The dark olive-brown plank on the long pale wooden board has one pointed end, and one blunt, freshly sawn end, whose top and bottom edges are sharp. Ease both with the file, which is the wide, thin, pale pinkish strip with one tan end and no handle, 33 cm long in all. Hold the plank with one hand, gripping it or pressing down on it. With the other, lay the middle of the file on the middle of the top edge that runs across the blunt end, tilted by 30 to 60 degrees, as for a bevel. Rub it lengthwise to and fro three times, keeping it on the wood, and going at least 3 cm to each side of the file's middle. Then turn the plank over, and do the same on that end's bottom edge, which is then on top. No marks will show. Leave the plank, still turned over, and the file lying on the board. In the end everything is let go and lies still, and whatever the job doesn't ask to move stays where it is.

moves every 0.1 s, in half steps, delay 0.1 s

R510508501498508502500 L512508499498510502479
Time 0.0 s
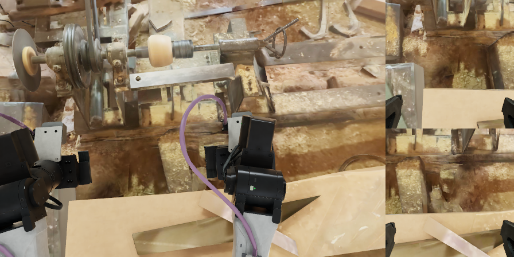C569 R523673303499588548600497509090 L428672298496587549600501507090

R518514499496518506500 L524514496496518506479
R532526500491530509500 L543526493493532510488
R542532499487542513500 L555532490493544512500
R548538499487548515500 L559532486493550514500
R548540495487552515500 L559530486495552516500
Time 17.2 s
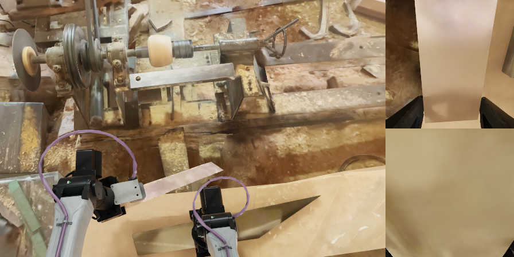C569 R503748262479598496517500401075 L448724282518598505532499405049

R500498500498500500460
hold
hold
R500496502
hold
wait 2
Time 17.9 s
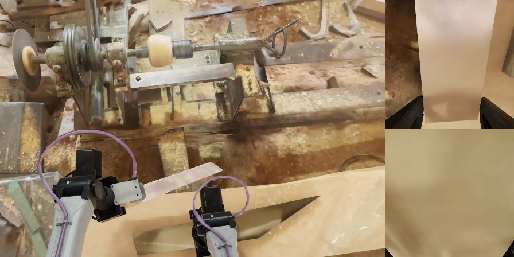C569 R503748262479598495517499401075 L448724282518598505532499405049

hold
R504488502500502502490
R506478504
R521468516500504506490
R536460529499508508490
R549456540501508510490 L504500498500500498490
R553458540505504508490 L506500498500500494490
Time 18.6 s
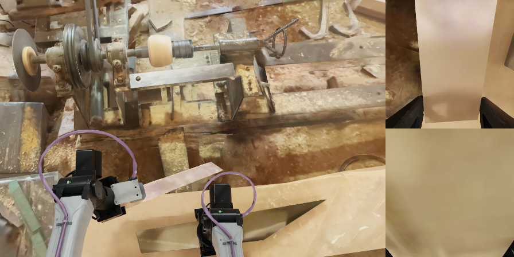C569 R508745263476597492510495401075 L448724282518598505532499405049

R556460536507496509490 L523490492503502484490
R556462532507494509490 L539480487506506472490
R558462530505492508490 L562464478511508461490
R560462528508492507490 L574450471515508451490
R562460524508490507490 L579458459515508451490
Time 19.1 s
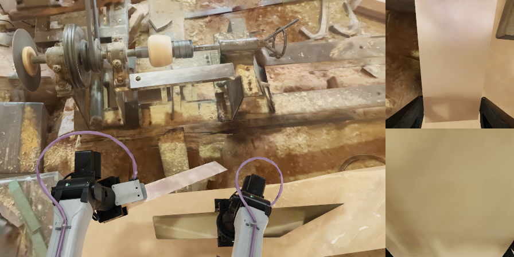C569 R520741269470595493505494400075 L453720282529595510530501405049

R563460520508490507490 L580476451513506453490
R563460518506490506490 L578500443507504460490
R563460516506490506490 L576510445506502466490
R563460510505490508490 L577516453508500469490
R564460506505490508490 L573518459508496470490
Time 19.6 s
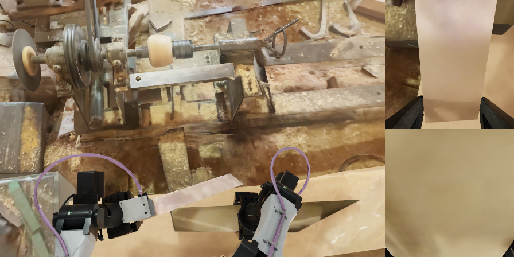C569 R533737272465594495504496400075 L465719271546588515526503404049

R564458505503490508490 L572524469508496472490
R560458502501490508490 L574526477508496474490
R536462499502490506490 L555516492507494480490
R532464494502492506490 L544512505507494484490
R529462492501492508490 L533508518507494488490
